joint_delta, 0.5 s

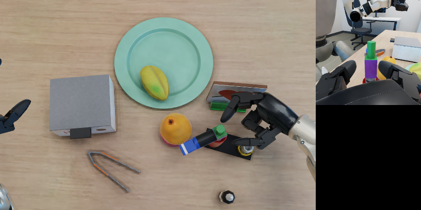R joints -39 -50 42 37 42 -26 31, 260 -124 124, -39 90 -19, 92 40 1, 39, tips -9 56 135, -10 104 129, -46 39 61. L joints -17 22 35 -20 12 20 -12, 318 260 254, 65 -68 -34, 75 49 45, 64, tips 7 48 126, 8 123 133, 44 45 57. Camera 145 10 728, 27 1 -96, -1 -100 -2

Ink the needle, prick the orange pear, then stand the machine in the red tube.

R814250319167545453014516t500498500i500501500 L500500500500500500500497t500499500i500501500
